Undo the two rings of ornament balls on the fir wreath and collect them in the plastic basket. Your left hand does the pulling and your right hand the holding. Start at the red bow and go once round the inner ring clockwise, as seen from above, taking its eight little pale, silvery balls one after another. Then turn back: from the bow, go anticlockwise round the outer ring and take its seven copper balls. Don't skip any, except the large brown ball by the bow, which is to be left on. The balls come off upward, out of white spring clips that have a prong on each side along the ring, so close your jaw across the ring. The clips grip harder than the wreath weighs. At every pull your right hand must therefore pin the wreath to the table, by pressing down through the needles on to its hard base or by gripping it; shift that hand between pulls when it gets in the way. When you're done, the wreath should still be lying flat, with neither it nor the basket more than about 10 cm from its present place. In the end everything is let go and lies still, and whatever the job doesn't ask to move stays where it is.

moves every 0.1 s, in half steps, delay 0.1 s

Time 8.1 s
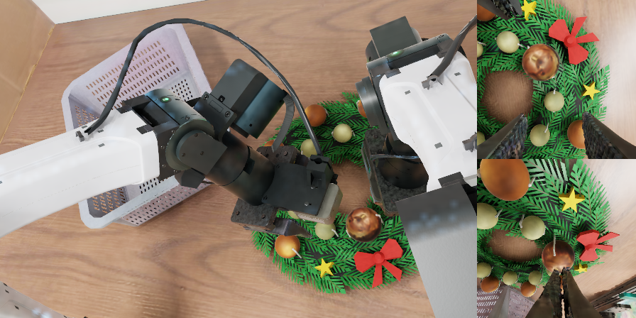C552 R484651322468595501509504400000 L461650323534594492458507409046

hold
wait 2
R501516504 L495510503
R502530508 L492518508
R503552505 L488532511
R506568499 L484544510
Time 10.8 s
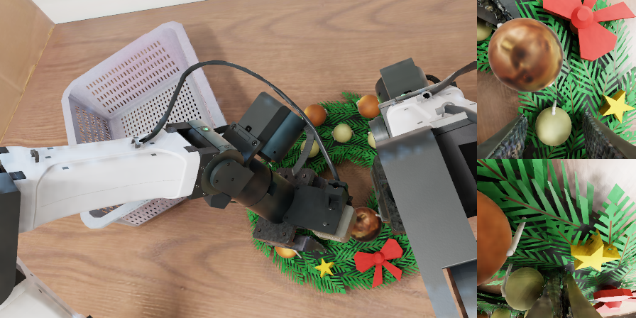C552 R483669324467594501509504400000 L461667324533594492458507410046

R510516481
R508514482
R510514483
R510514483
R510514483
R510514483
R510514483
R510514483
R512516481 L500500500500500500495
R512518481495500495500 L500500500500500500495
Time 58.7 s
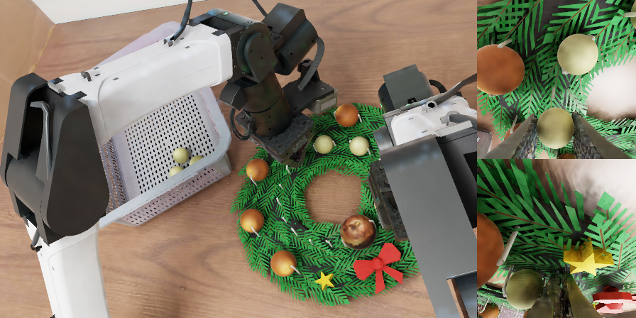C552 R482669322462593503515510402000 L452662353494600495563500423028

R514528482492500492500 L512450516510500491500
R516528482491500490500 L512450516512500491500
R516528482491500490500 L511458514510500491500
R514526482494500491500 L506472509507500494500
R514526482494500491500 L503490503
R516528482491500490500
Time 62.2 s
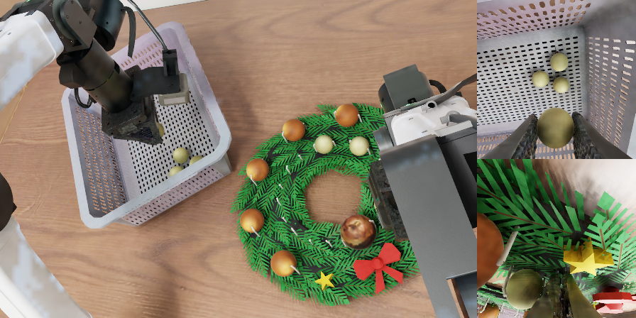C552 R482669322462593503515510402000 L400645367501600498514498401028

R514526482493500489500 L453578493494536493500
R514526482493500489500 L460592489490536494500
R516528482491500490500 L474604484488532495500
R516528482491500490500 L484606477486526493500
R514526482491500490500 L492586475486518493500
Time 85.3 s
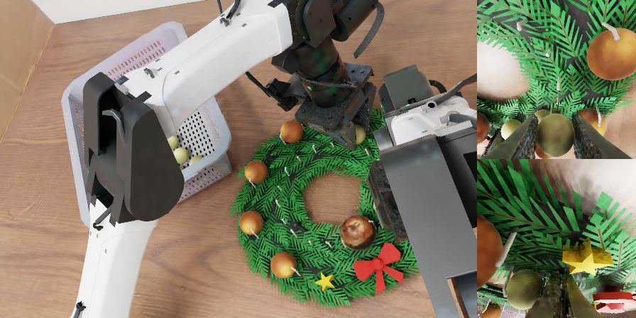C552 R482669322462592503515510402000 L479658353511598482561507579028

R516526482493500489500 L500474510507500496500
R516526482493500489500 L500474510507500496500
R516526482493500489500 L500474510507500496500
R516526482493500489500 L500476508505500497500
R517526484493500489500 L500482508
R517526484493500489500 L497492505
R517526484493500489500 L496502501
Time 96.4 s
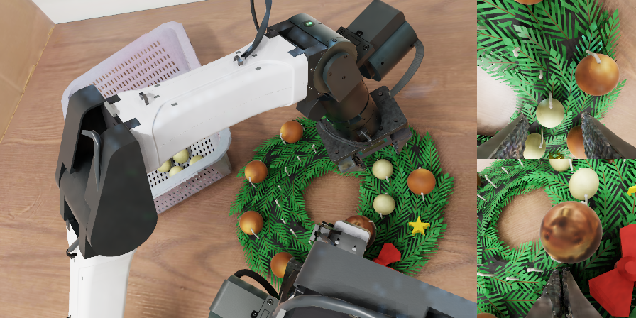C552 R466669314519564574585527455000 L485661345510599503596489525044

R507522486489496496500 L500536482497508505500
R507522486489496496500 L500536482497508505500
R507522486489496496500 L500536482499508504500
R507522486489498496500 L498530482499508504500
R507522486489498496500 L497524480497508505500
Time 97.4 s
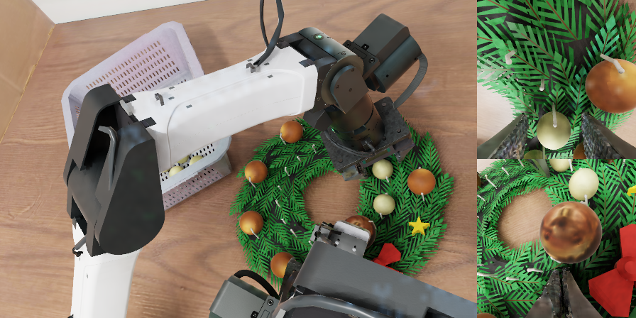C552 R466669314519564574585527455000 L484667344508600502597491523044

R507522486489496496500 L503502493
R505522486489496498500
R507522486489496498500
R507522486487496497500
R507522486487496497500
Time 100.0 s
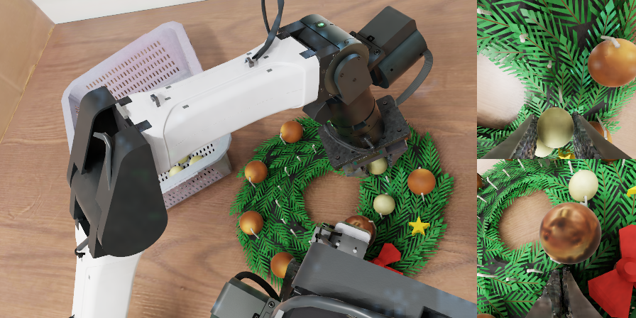C552 R466669314519563575585527455000 L484662342504600499598496521028

R504530483485496497500 L516452508505500488500
R504528483485496499500 L516454508505500488500
R504528483485496499500 L516454508505500488500
R504530483485496499500 L516454508505500488500
R504530483485496497500 L514458507504500491500
R504530483485496497500 L509466504504500493500
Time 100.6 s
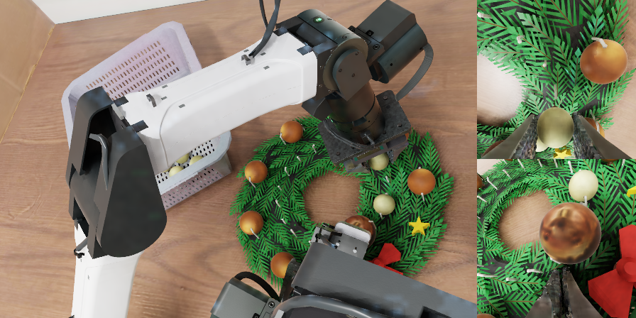C552 R466669314519563575585527455000 L485659342506600500598494521028

R504528483485496499500 L507480503503500493500
R504530483485496499500 L502494500
R504530483485496499500 L499504496
R504530483485496497500 L498508499
R506530482485496497500 L498508499
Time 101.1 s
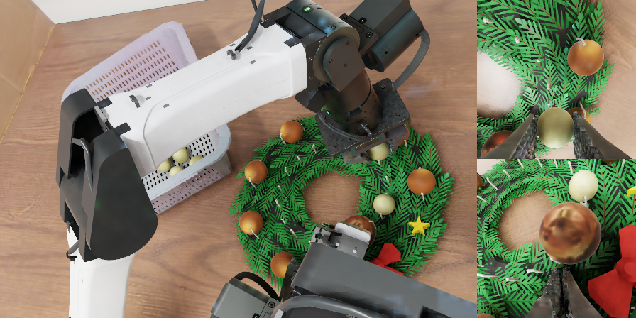C552 R466669314519563575585527455000 L486655343509600502597491521028

R504530483485496497500 L498508499
R504530483485496499500 L498508499
R504528483485496499500 L496508499
R504530483485496497500 L496508499
R504530483485496497500 L495508497
R504528483485496499500 L498506499
R504530483485496499500 L498504500
R504530483485496499500
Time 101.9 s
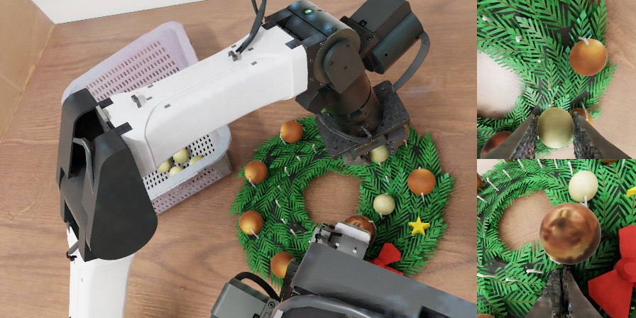C552 R466669314519563576585527455000 L485655343509600502597491521028

R504530483483496498500
R506530482483496498500 L482488504499502502500
R502528483485496499500 L466476506
R502530483485496499500 L447462509500508502500
R504530483485496499500 L431448514502510501500
R504530483485496499500 L422442518502514501500
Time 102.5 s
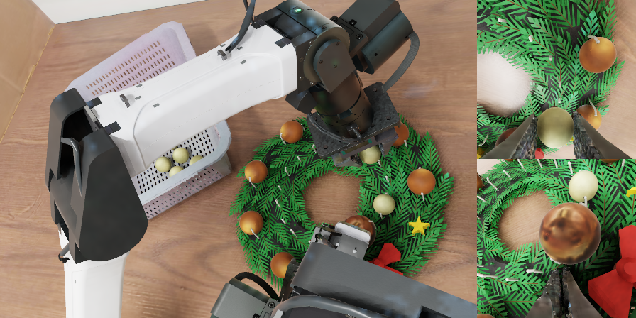C552 R466669314519563576585527455000 L481653342508600501598492518028

R504530483483496498500 L420448519502516501500
R506530482483496498500 L417460515500516502500
R502530483485496499500 L415466514500518502500
R502528483485496499500 L415470514500518502500
R504530483485496499500 L415470514500518502500
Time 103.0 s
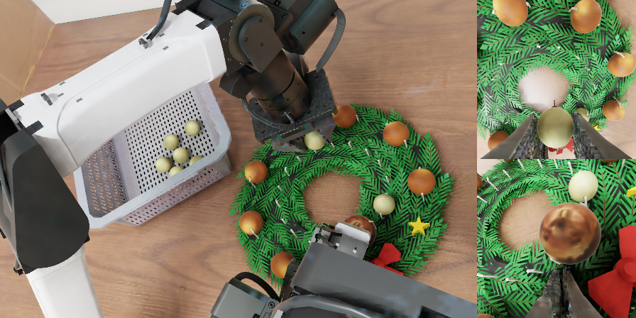C552 R466669314519563576585527455000 L465644346508600502599492511028

R504530483485496499500 L414474512501518504500
R504530483485496499500 L414478512501520504500
R506530482483496498500 L413482512501520504500
R506530482483496498500 L413484512499520502500
R504530483485496499500 L410488511499520502500
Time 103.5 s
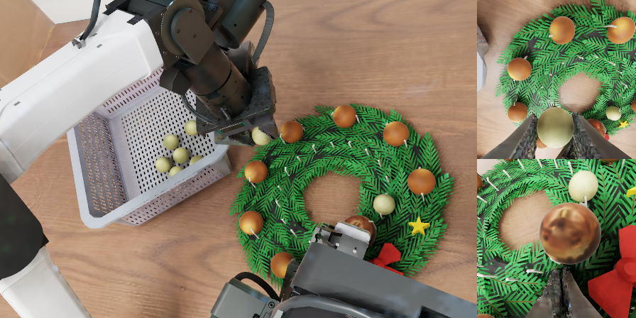C552 R466669314519563576585527455000 L446639350506600502600494502028

R504530483485496499500 L412492511500520502500
R504530483485496499500 L414496508499520502500
R506530482483496498500 L414498508499522502500
R506530482483496498500 L414502510499522502500
R504530483485496499500 L414504510499522502500
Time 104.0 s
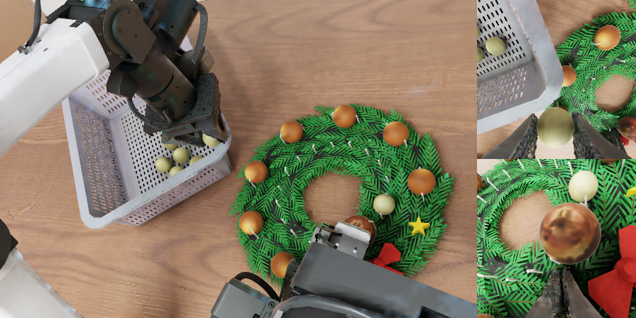C552 R466669314519563576585527455000 L427639353505600501600495493028

R502528483485496499500 L416508510499522502500
R504530483485496499500 L416512510500522502500
R504530483485496499500 L418518509500522502500
R504530483483496498500 L419522513502522501500
R506530482483496498500 L423528512500522502500
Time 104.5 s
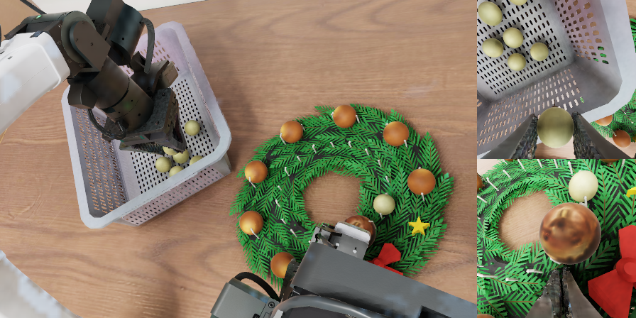C552 R466669314519563576585527455000 L411642355504600500599496484028

R502528483485496499500 L422532510500522502500
R504530483485496499500 L429542511500522502500
R504530483485496499500 L432552508499522502500
R504530483485496499500 L442566506497522503500
R506530482483496498500 L447578502495520503500
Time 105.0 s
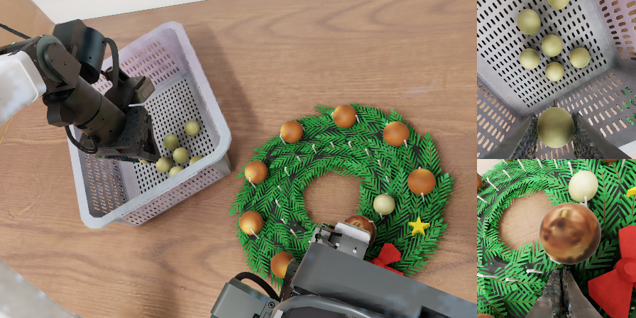C552 R466669314519563576585527455000 L396648359504600503597497474028

R506530482483496498500 L460592497491518504500
R504530483485496499500 L471592492489514505500
R502530483485496499500 L483574490489510505500
R504530483485496499500 L487556489490506502500
R504530483483496498500 L488544493493502504500
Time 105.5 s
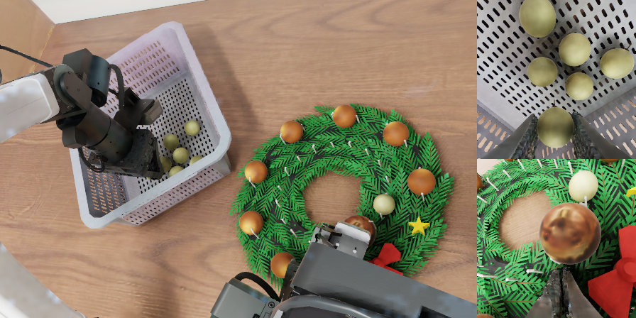C552 R466669314519563576585527455000 L391662360504600503594497466028

R506530482483496498500 L488536493493500504514
R502528483485496499500 L489528490490500502512
R504530483485496499500 L490514492492500502507
R504530483485496499500 L490502494492498502500
R504530483485496499500 L490482494493498504500
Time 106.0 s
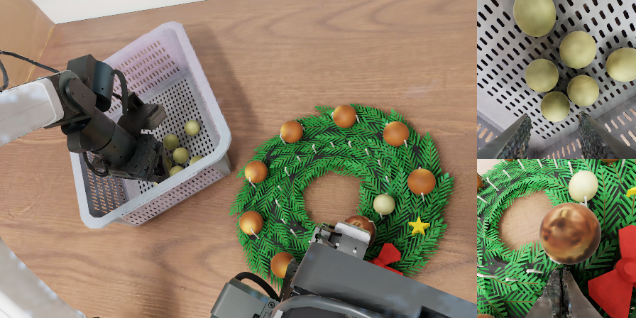C552 R466669314519563576585527455000 L391664359504600502593497464040

R506530482483496498500 L491460498495498503500
R506530482483496498500 L491462512
R504530483485496499500 L491468525507498503500
R502530483485496499500 L491478521507498503500
R504530483485496499500 L492482516505498503500
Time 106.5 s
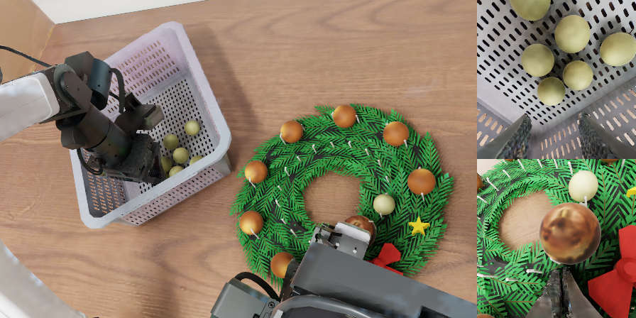C552 R466669314519563576585527455000 L391661357504600497593495465040

R504530483483496498500 L492484516505498503500
R506530482483496498500 L492484516505498503500
R502528483485496499500 L491486514
R502530483485496499500 L494492508
R504530483485496499500 L497496503
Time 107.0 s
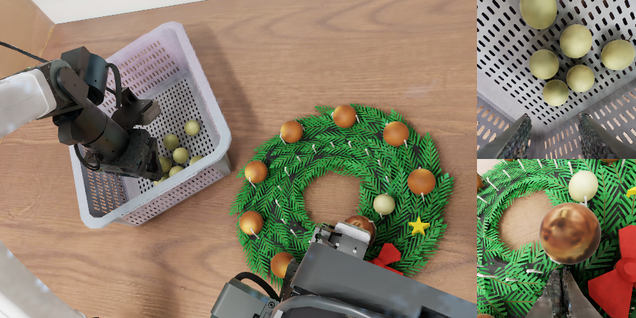C552 R466669314519563576585527455000 L390660359503600499594497465040

R504530483485496499500
R504530483483496498500
R506530482483496498500
R502528483485496499500
R502530483485496499500
R504530483485496499500 L508480498
R504528483485496499500 L516462496
R504530483483496498500 L530444495502502500500
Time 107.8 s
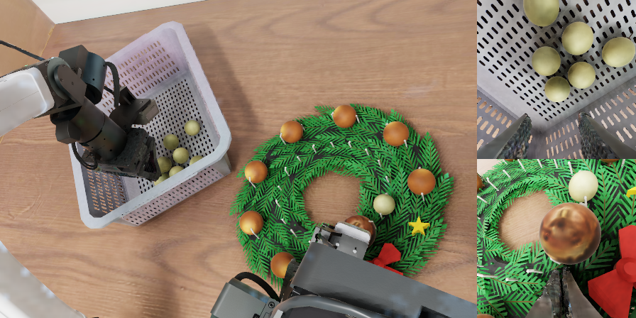C552 R466669314519563576585527455000 L390658358502600498594497465040

R504530483483496498500 L542436496
R502528483485496499500 L559442490504504501500
R502528483485496499500 L567448488
R504530483485496499500 L572458481500502500500
R504530483485496499500 L575464480
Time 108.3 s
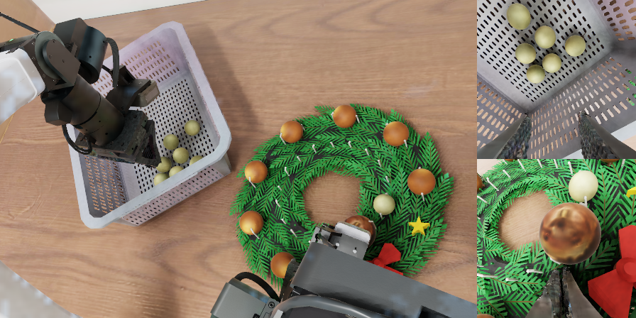C552 R466669314519563576585527455000 L399645356502600500593498462040

R504530483485496499500 L579474479500498500500
R506530482483496498500 L581478479500498502500
R506530482483496498500 L583482476
R504530483485496499500 L583488476500498502500
R502530483485496499500 L582494474
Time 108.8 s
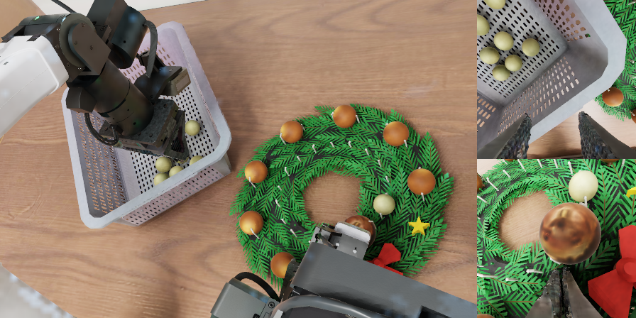C552 R466669314519563576585527455000 L415639351501600499591498459040

R504530483484496500500 L582498474
R504530483483496498500 L582502472499496502500
R504530483485496499500 L582508474
R502528483485496499500 L582518472497496503505
R504530483485496499500 L582530472493496506505
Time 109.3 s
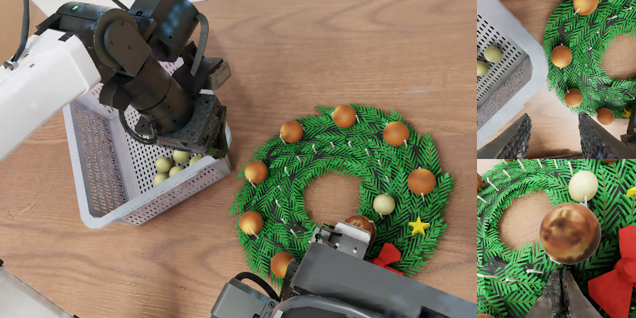C552 R466669314519563576585527455000 L433635346503600503590499457041

R504530483484496500500 L579536471491496506500
R504530483483496498500 L580538473493496506500
R504530483485496499500 L580540473494496508500
R504530483485496499500 L582542472494498508500
R504530483485496499500 L582546472496498507500
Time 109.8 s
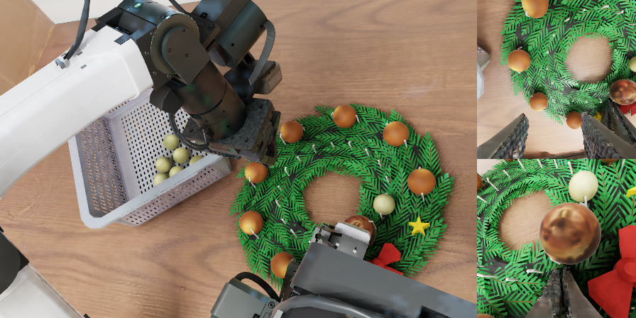C552 R466669314519563576585527455000 L449637340502600501590499456044

R506530482483496498500 L580548473496498507500
R506530482483496498500 L580550475496498507500
R504530483485496499500 L581554477497498505500
R502528483485496499500 L578560475497498507500
R504530483484496500500 L578562473497498507500
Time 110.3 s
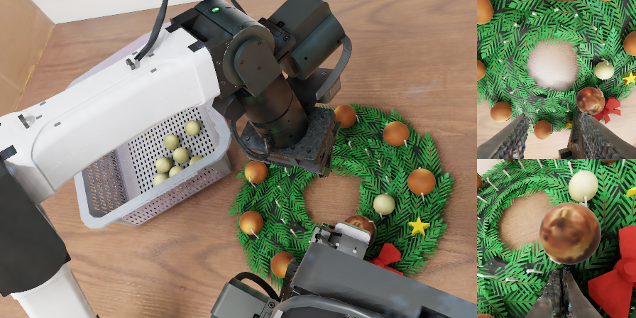C552 R466669314519563576585527455000 L465642335501600500589499454044

R504530483484496500500 L576568474497500507500
R504530483485496499500 L572574475497500507500
R502530483485496499500 L558582478497500507500
R504530483484496500500 L545582481497498507500
R504530483483496498500 L531576484496498507500
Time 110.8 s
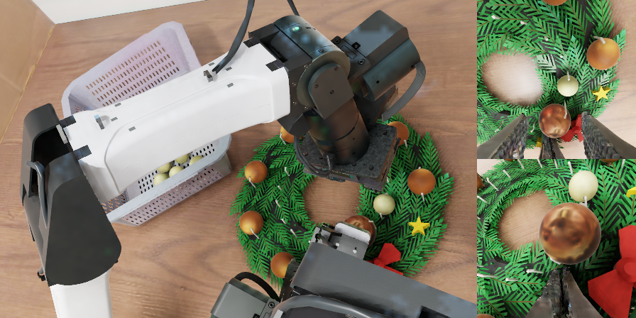C552 R466669314519563576585527455000 L480651331501600500588499453044

R504530483485496499500 L520570489497498507500
R502528483485496499500 L512566491497500507500
R504530483484496500500 L504564489497500507500
R504530483484496500500 L495566487496500509500
R502530483485496499500 L490566482495500514500
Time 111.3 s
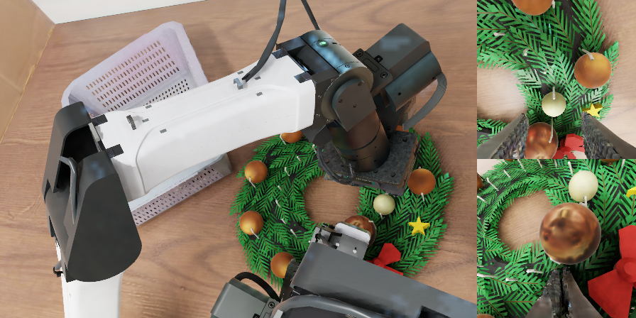C552 R466669314519563576585527455000 L484656331504600502589497454044

R504530483485496499500 L485568479493500516500
R504530483485496499500 L485570479493502514500
R504530483483496498500 L485572481493502514500
R506530482483496498500 L483570479493502514500
R502530483485496499500 L483564479493502514500
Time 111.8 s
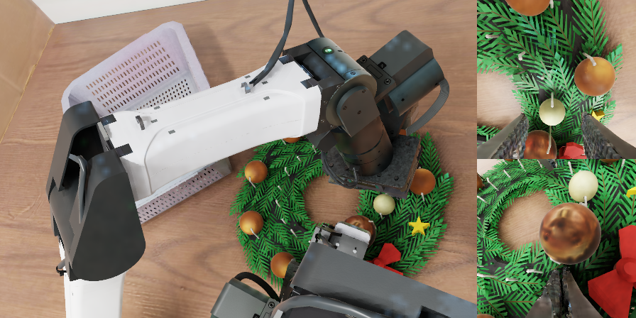C552 R466669314519563576585527455000 L485659332504600502589497454044

R502528483485496499500 L483560479493502514500
R504530483485496499500 L485556481493502514500
R502530483485496499500 L485556481493502514500
R504530483483496498500 L485554481495502512500
R504530483483496498500 L485552481495502512500
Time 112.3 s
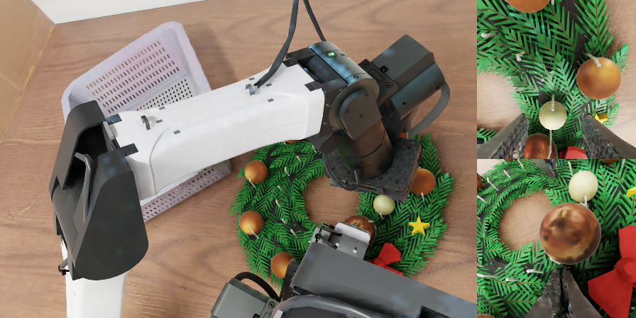C552 R466669314519563576585527455000 L484661331503600501589498454044

R502528483485496499500 L486544483495502512500
R502528483485496499500 L491526490497500507500
R504530483485496499500 L495510497
R502530483485496499500
R504530483484496500500
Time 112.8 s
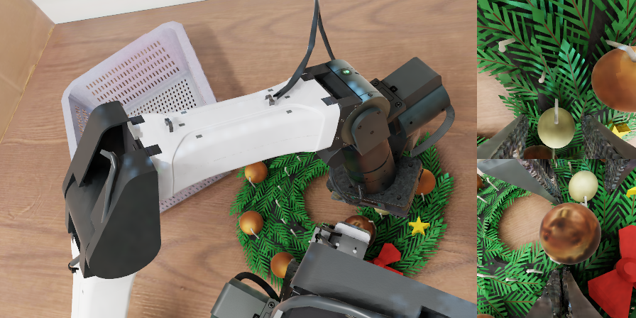C552 R466669314519563576585527455000 L482667329498600499589501453044

R504530483483496498500
R504530483485496499500
R502528483485496499500
R504530483484496500500
R504530483484496500500 L502496500
R502528483485496499500 L502496500
R504530483485496499500 L502496500
R504530483484496500500 L502496500
R504530483484496500500 L504494499500500500495
R504530483485496499500 L504494499500500500495
R504530483485496499500 L504494499500500500490
R504530483483496498500 L504494501500500500490
R506530482483496498500 L505494503500500498490
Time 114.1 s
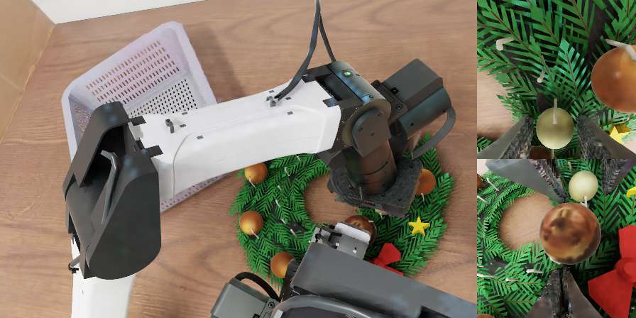C552 R466669314519563576585527455000 L483668329498600499589502454031

R502528483485496499500 L505494503500500498490
R502528483485496499500 L507486504500500498490
R504530483485496499500 L512478505500500498490
R504530483485496499500 L512462507500500498495
R504530483484496500500 L512454507501500498495
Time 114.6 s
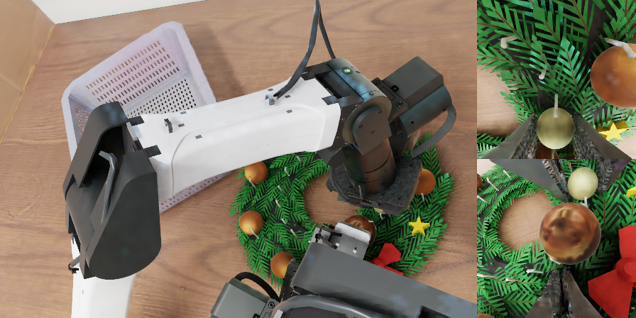C552 R466669314519563576585527455000 L482666328496600498589503454028

R504530483483496498500 L512444507503500495495
R504530483484496500500 L510432506503500495505
R502528483485496499500 L507444504503500495500
R502528483485496499500 L512458507504500491500
R504530483485496499500 L510470506504500493500
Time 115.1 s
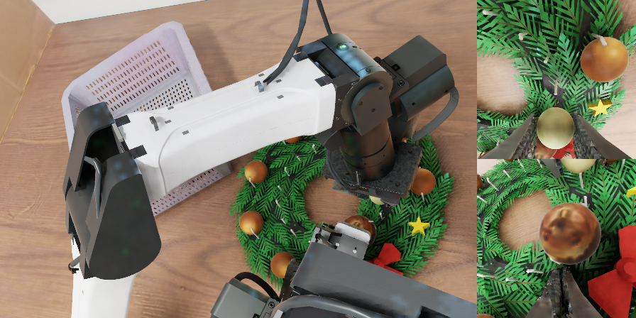C552 R466669314519563576585527455000 L483659329495600498589503454028

R504530483485496499500 L508470506503500493500
R504530483484496500500 L508470506504500493500
R506530482483496498500 L508472506504500493500
R504530483483496498500 L505476505503500493500
R502528483485496499500 L505482505
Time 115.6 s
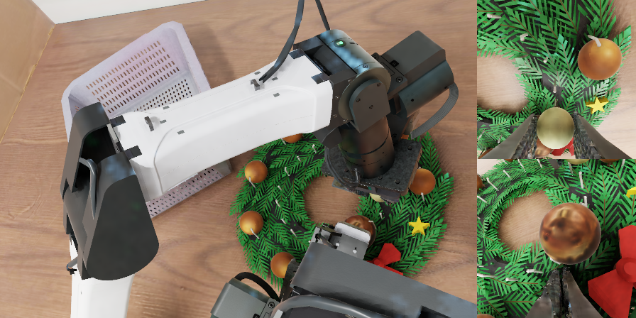C552 R466669314519563576585527455000 L483656329497600499589502454028

R502528483485496499500 L503490503
R504530483485496499500
R504530483485496499500
R504530483484496500500
R504530483483496498500
R504530483484496500500 L484492510
R502528483485496499500 L467484518500496500500
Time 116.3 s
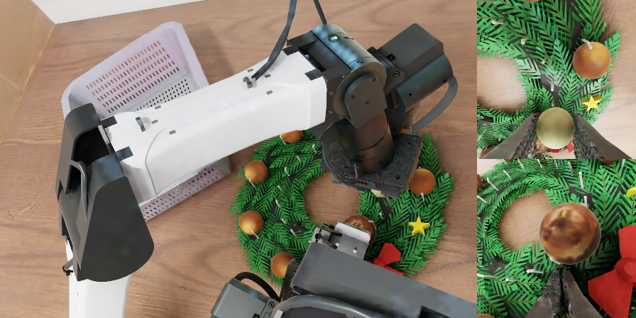C552 R466669314519563576585527455000 L484655329498600499589501454028

R504530483485496499500 L450476530500492500500
R504530483485496499500 L431476537499490502500
R504530483484496500500 L419484538497488505500
R504530483483496498500 L418490536495490505500
R504530483484496500500 L418494534496490507500
